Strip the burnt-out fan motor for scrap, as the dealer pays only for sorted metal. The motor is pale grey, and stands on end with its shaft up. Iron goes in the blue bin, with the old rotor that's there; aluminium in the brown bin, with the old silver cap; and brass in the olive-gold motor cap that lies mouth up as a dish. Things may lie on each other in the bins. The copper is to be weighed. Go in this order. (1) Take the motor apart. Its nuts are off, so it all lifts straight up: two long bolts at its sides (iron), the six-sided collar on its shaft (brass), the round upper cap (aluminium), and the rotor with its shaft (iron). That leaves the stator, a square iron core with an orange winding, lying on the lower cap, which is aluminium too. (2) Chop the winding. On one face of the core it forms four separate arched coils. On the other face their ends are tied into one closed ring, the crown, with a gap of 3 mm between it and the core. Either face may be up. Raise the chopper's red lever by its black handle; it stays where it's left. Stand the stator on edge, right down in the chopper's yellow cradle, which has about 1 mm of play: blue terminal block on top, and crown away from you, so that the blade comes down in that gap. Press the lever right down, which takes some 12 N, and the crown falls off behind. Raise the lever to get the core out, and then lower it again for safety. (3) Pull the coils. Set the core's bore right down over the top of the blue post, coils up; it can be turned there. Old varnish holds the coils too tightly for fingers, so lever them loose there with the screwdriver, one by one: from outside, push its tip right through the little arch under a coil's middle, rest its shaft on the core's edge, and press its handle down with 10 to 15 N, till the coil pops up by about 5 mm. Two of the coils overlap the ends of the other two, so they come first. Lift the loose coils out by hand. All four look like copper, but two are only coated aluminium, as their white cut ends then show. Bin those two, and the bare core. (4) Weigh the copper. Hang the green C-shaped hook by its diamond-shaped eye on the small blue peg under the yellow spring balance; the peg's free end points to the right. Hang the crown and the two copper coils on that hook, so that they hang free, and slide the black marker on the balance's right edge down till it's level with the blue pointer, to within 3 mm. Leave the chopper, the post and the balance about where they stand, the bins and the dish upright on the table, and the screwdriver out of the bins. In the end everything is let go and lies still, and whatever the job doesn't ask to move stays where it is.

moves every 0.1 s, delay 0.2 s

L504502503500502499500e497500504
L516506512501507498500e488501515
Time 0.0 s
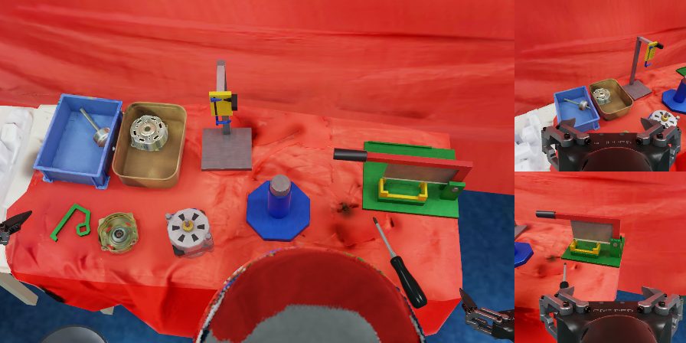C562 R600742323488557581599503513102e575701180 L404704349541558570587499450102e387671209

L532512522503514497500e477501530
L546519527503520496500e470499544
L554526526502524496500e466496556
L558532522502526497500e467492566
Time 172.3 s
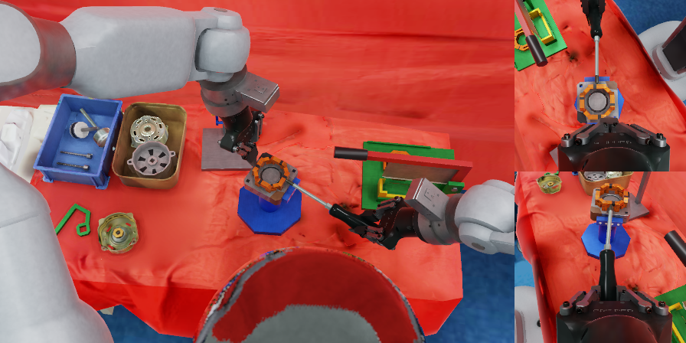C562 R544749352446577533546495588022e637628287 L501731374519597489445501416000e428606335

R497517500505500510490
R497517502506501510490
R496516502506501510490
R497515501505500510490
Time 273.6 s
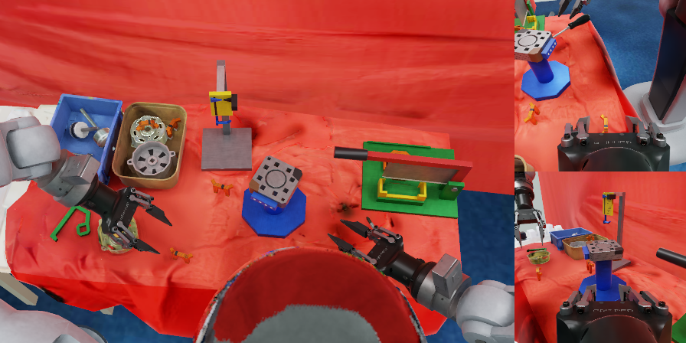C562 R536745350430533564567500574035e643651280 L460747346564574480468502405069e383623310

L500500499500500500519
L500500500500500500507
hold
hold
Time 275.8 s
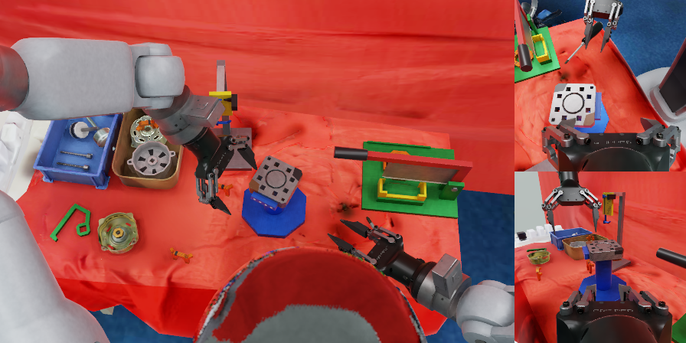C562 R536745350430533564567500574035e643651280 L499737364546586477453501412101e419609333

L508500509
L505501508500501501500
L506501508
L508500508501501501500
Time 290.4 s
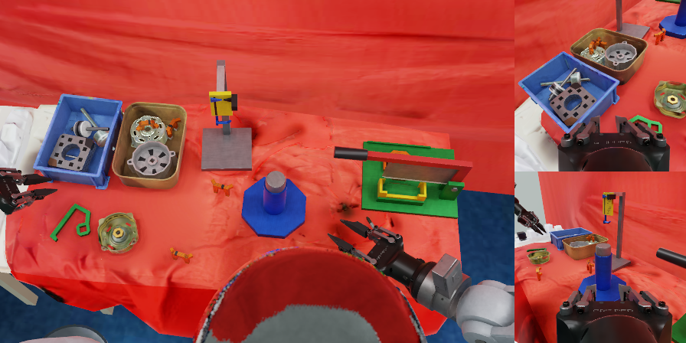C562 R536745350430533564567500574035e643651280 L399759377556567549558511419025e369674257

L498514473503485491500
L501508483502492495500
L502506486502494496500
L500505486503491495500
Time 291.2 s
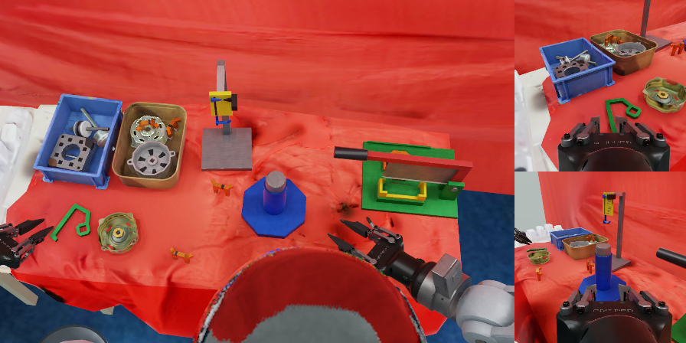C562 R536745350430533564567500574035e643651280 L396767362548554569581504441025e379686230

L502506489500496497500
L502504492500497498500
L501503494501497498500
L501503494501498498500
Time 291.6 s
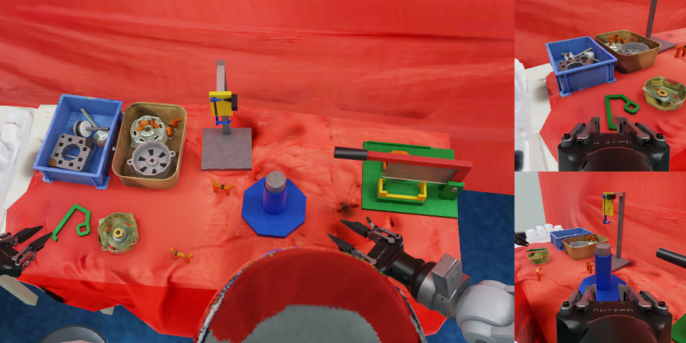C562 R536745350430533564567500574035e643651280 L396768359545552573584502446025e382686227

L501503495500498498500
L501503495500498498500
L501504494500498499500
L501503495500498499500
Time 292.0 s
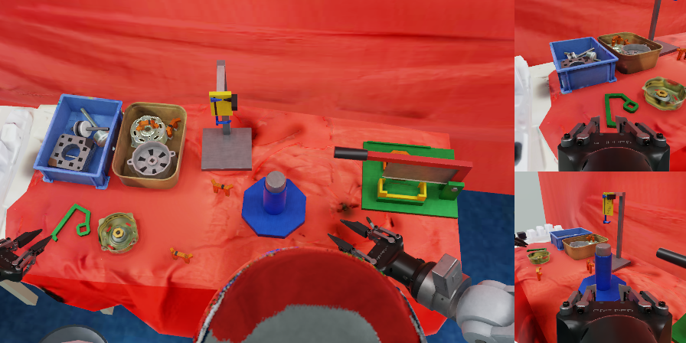C562 R536745350430533564567500574035e643651280 L396769358544550575586500449025e383688224

L503501497
L503500498
L503501499
L502501499
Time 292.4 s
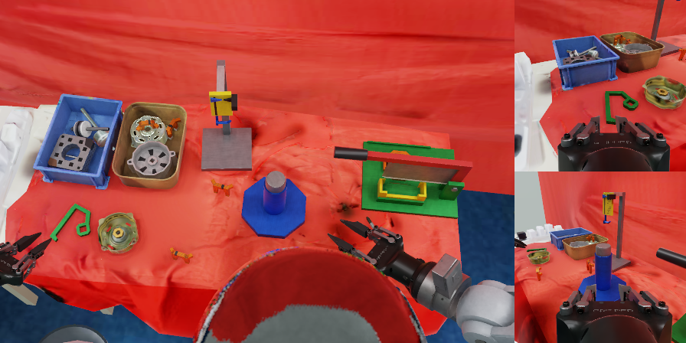C562 R536745350430533564567500574035e643651280 L396770357543549576587500451025e384688223

L502500499
hold
hold
L502500499
L502500499
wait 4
L504504507
L508507514
L508507517
L506507515501500501500
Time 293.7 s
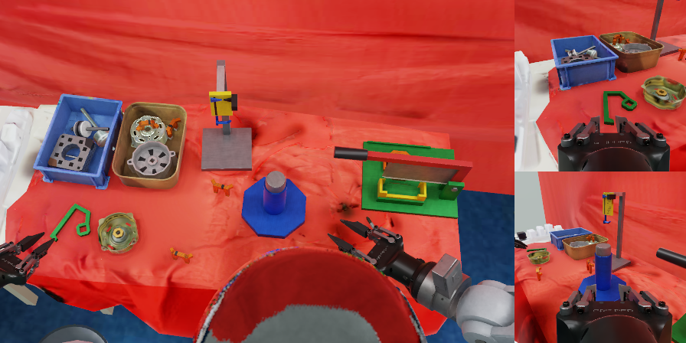C562 R536745350430533564567500574035e643651280 L398771359543549576587499451025e384689224

L504507512
L504506510
L501503506500500500475
L500502502500500500475
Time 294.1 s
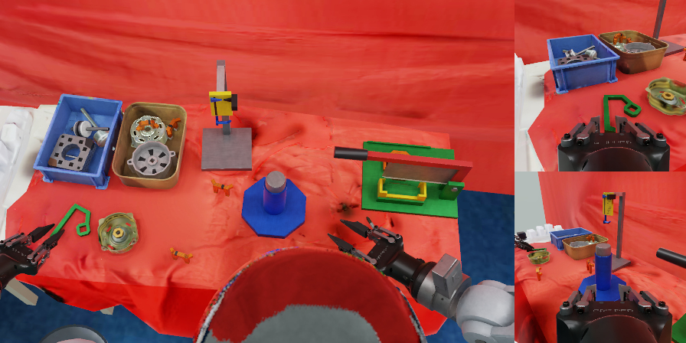C562 R536745350430533564567500574035e643651280 L400774364543549576587500451025e384692228

L499501501500500500486
L499501501500500500492e497496502
L499501501500500501492e497496502
L499501500499500501492
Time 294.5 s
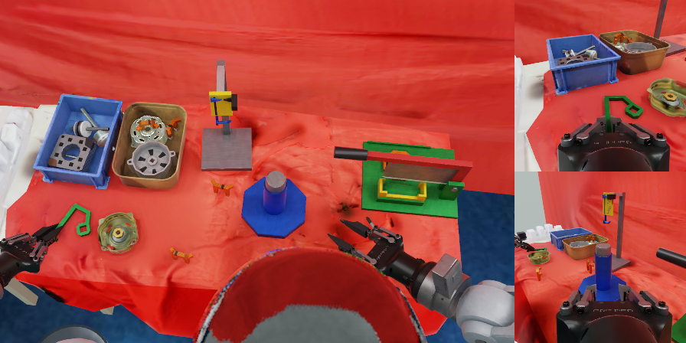C562 R536745350430533564567500574035e643651280 L400774365543549576587500451009e384692229

L500494499
L500487499
L500470501
L501458502
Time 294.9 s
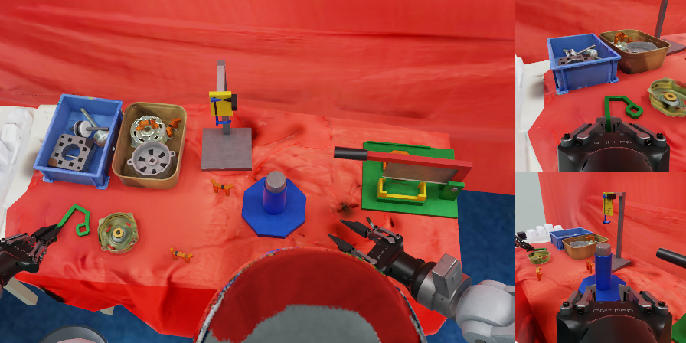C562 R536745350430533564567500574035e643651280 L400772364542550576587500451009e383690228

L502471502
L503490501e496492500
Le497495502
hold
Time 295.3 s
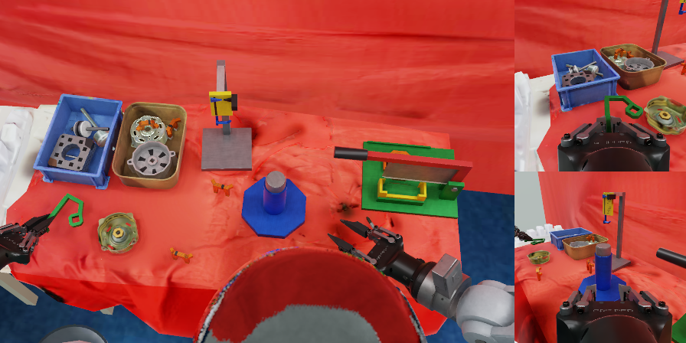C562 R536745350430533564567500574035e643651280 L400762364542550576587500451009e382686226

hold
hold
L515496502498498493492
L528493503496496487492
L536491503496496485492
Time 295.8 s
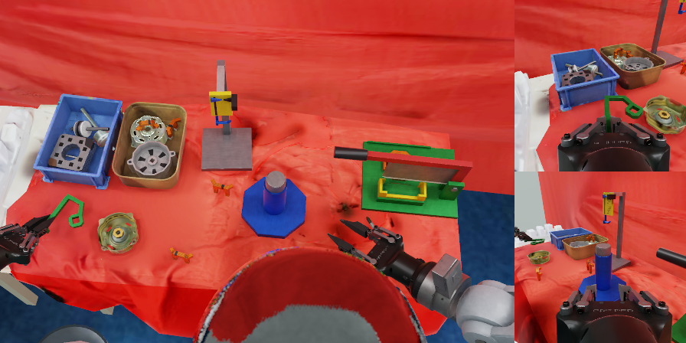C562 R536745350430533564567500574035e643651280 L402761364543549576588496453009e382686226

L535491503496495485492
L535491503496495485492e503505500
L535491504496496484492e502505501
L535492502495497485492
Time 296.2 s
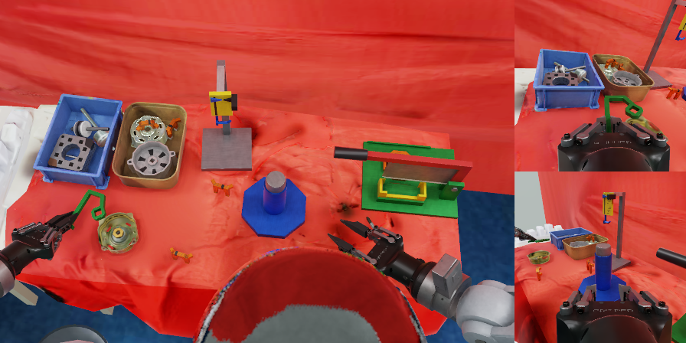C562 R536745350430533564567500574035e643651280 L416758366548543576588473461009e384689225

L534492503495496485492
L536490503495495485492
L536490503496495485492
L536489503496496484492e508511500
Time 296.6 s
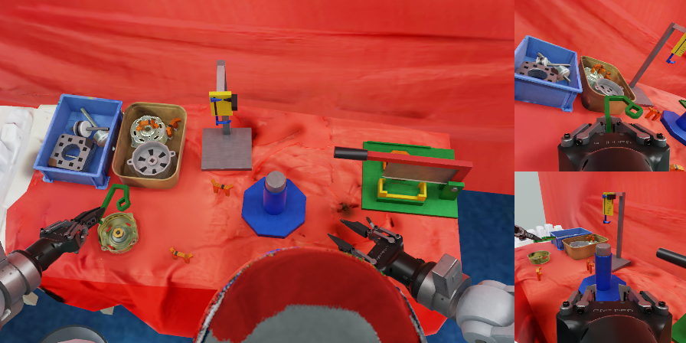C562 R536745350430533564567500574035e643651280 L429756367551539576582451470009e387693224

L535490503495496484492e507510501
L535491503495496485492
L536491503496496485492
L535490503496496485492
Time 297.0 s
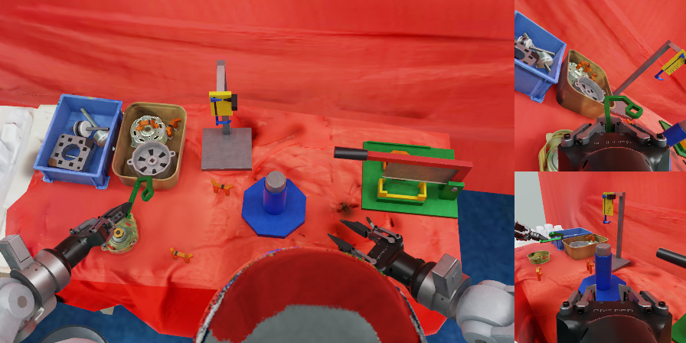C562 R536745350430533564567500574035e643651280 L443752368554532578570431480009e392699223

L535490503496495485492
L535489504496495485492e513514501
L535489505496496484492e511513503
L534490507496496485492
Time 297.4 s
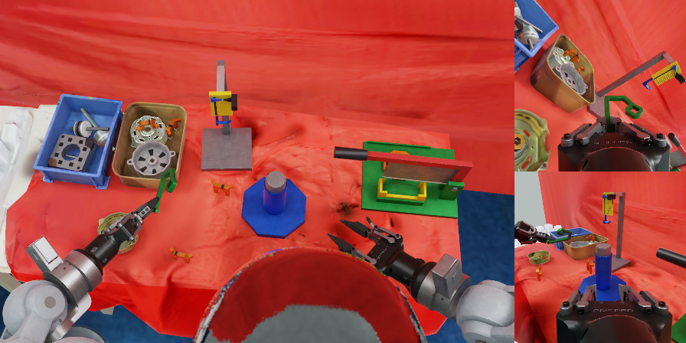C562 R536745350430533564567500574035e643651280 L457749369554525580554416490009e399706222

L533491508496496486492
L533489510496496486492
L531489513496496486492
L531490514497496486492
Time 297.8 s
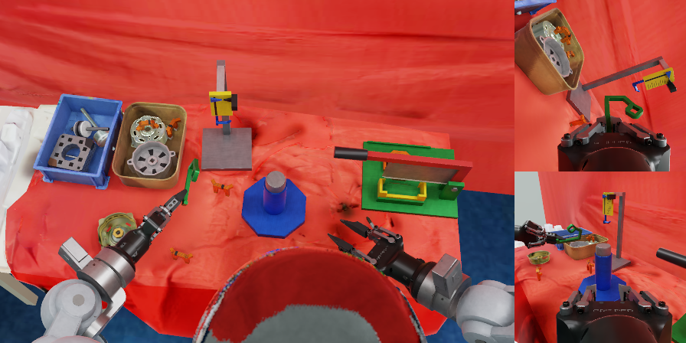C562 R536745350430533564567500574035e643651280 L470747372554520582535406500009e406714224

L530491516497496487492
L530493517496496488492e518518515
L529492518497496488492e515517517
L528493518497497488492
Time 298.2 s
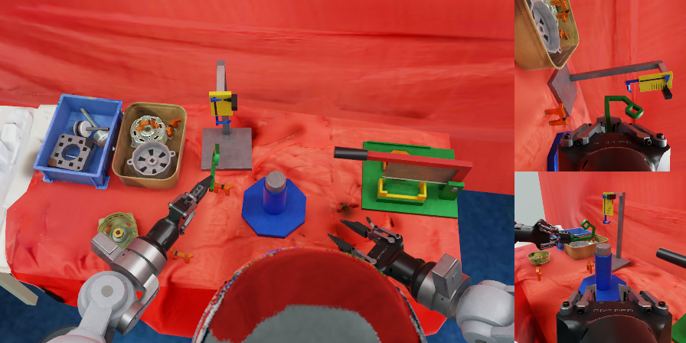C562 R536745350430533564567500574035e643651280 L483743379551514585516402507009e416722228

L525496518497497489492
L515497512498498494492
L508501512499499497492e493504517
L504501517e488503522
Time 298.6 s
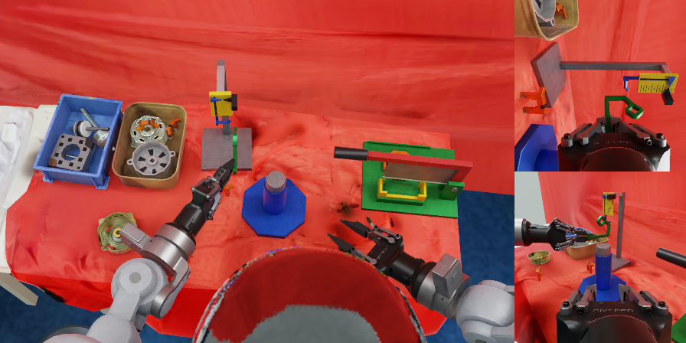C562 R536745350430533564567500574035e643651280 L492741385550511586502401511009e422728234

L505502516500500499492
L503503513
L501503511
L501502509e493501513
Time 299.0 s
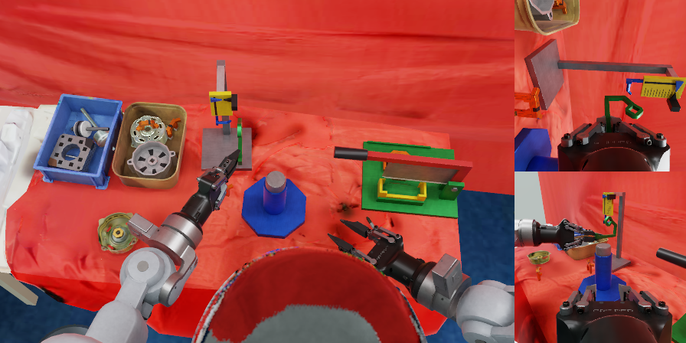C562 R536745350430533564567500574035e643651280 L493742390549510587500401512009e421729240

L501501507e491500512
L500501506
L501501506
L501500506
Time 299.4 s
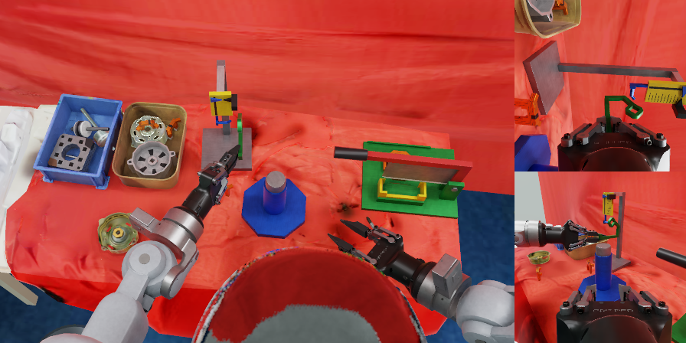C562 R536745350430533564567500574035e643651280 L493743393549510587500401512009e419730244

L501500506
L501500505
L501500503e496499505
Le496499504
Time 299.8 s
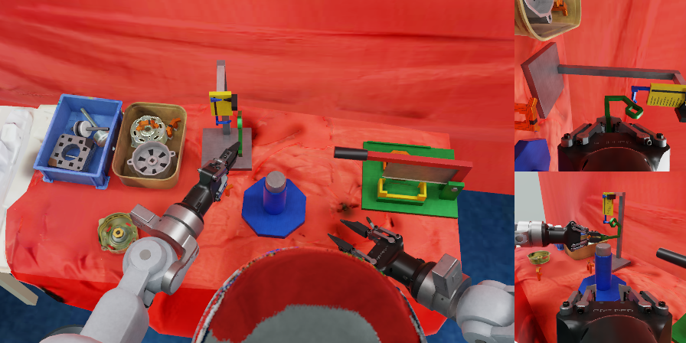C562 R536745350430533564567500574035e643651280 L493744395549510587500401512009e419730246

hold
L500498501
L500498501
hold
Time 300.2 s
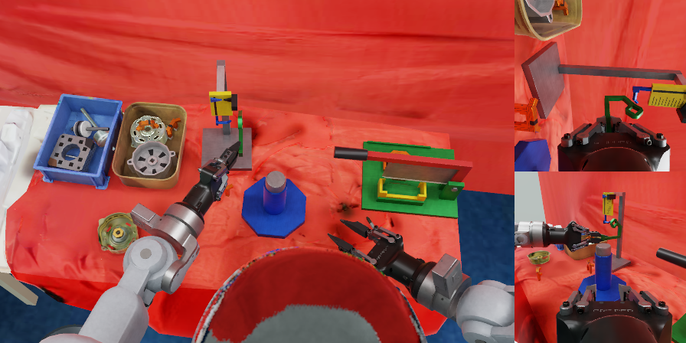C562 R536745350430533564567500574035e643651280 L493744395549510587499401512009e418730246

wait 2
L494499501
L489500500
L486501500
L488503499
L488504500
L488506499
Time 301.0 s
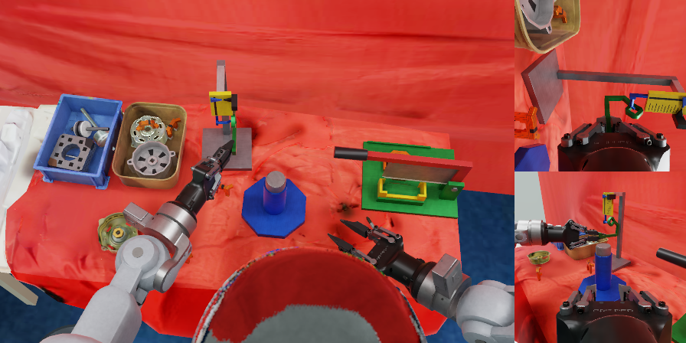C562 R536745350430533564567500574035e643651280 L489743396549509587499401511009e416729246

L490509500
L492512501
L498513499
L500514499
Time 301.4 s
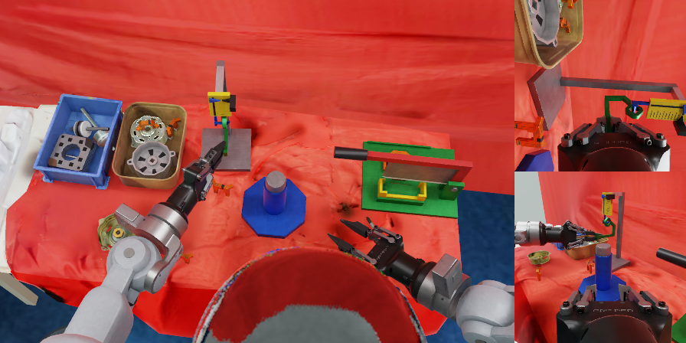C562 R536745350430533564567500574035e643651280 L486745396549509587499401511009e415728246

L500510499499500500520
L500505499499500500520
L501501500499500500516
L501501500499500500505
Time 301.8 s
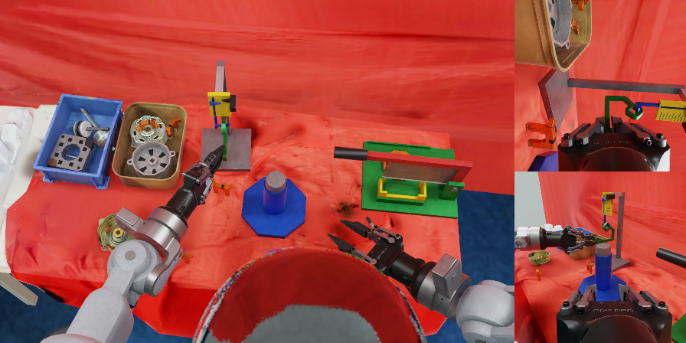C562 R536745350430533564567500574035e643651280 L485749396549510587499401511023e415728246

L500500500
hold
hold
L496500493
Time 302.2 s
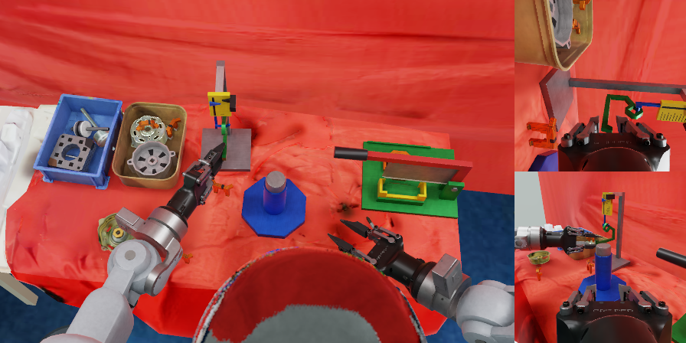C562 R536745350430533564567500574035e643651280 L485749396549510586499401512028e415728245

L493499487
L491498481
L491496482
L494497488e489491491
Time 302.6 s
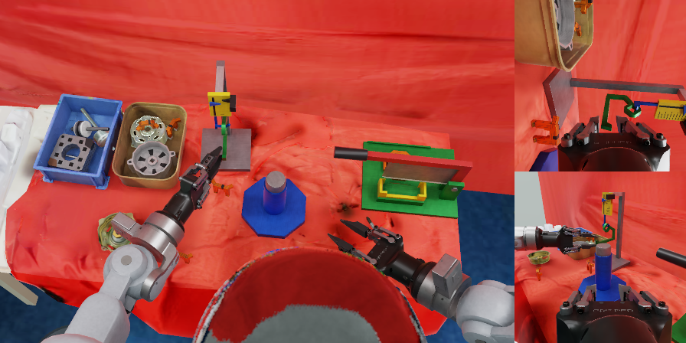C562 R536745350430533564567500574035e643651280 L483748391549510587499401512028e413726242

L495496490e490492493
L495496489
L495497490
L496497493
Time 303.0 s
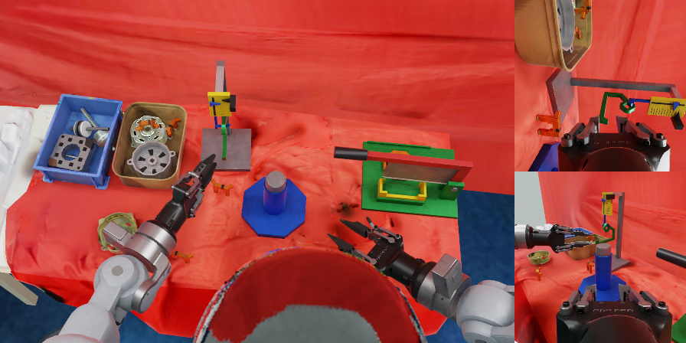C562 R536745350430533564567500574035e643651280 L480747387549510587499401512028e410723238

L497498494
L498499494
L498499495
L498499495
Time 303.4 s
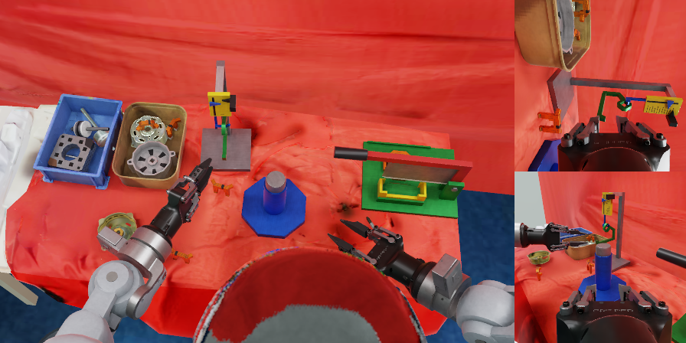C562 R536745350430533564567500574035e643651280 L479746385549510587499401512028e408721235

L498498495
L498499495
L499500497
hold
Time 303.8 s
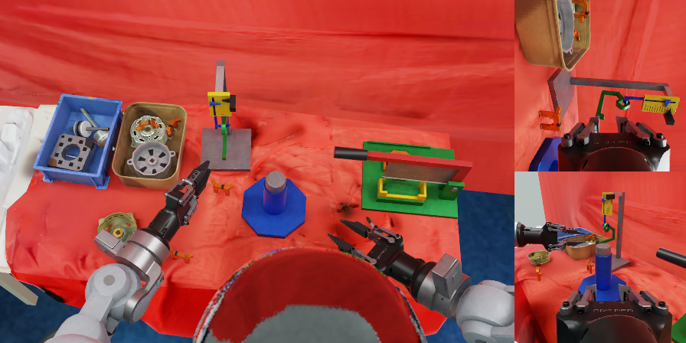C562 R536745350430533564567500574035e643651280 L478745383549510587499401512028e407720234

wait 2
L497502489502502508500
L494503480504503515500
L492502477504503517500
L493501477504504516500
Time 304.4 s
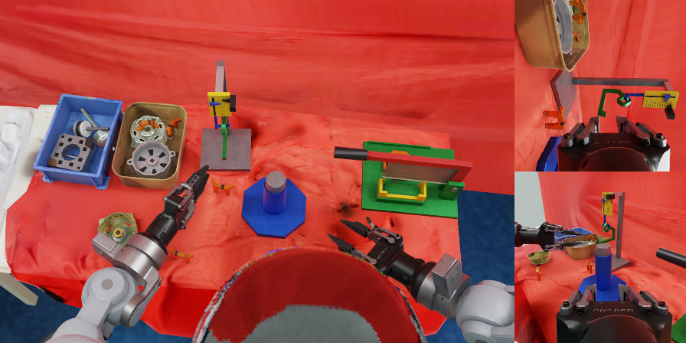C562 R536745350430533564567500574035e643651280 L477746379550514586511401509028e404716231

L493501477504504517505
L493501477504503517505
L494500477504504516500
L493501477504504517500e480472493
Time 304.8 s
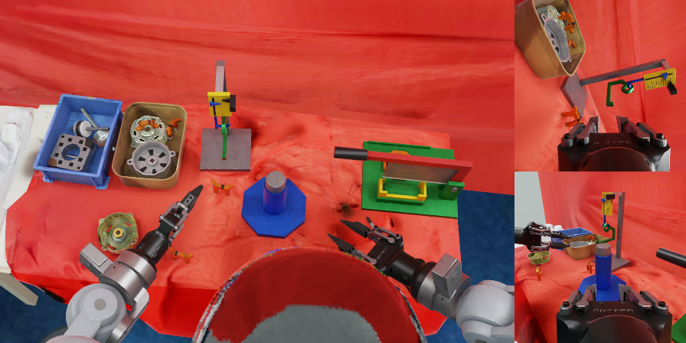C562 R536745350430533564567500574035e643651280 L474747369550521584536407502031e396706227

L492502477505503517500e481471494
L494501476504504516500
L493502477504504517500
L493501478505503517500
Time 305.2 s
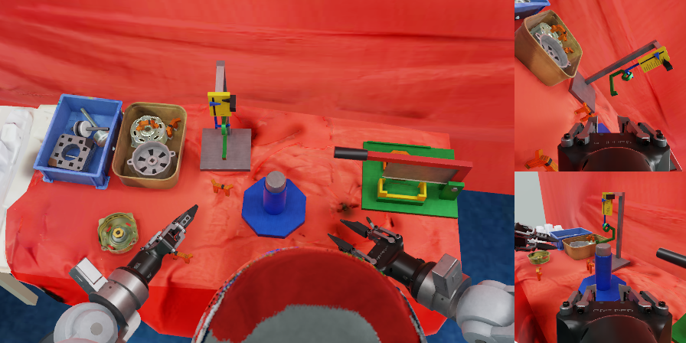C562 R536745350430533564567500574035e643651280 L470749359548529583558419494032e389695223

L493503477504503516506
L493503478503503516506
L493504480504503517505
L494506481504504517500e491479500
